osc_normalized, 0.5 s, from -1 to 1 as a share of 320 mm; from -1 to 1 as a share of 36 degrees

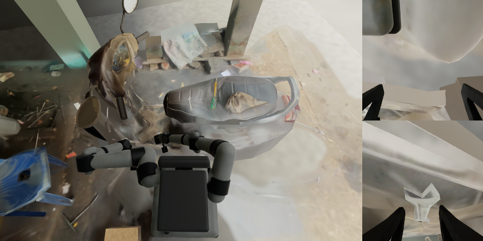R 395 197 -405, 42 20 -88, -36 93 4, 39. L 201 330 -316, -2 -1 -100, -5 100 0, 89. Camera -177 -9 975, 47 3 -88, 2 -100 -2

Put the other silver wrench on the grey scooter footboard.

[-0.003, 0.023, 0.268, -0.002, 0.001, -0.005, 0.10, 0.000, 0.000, 0.000, 0.000, 0.000, 0.000, -0.99]
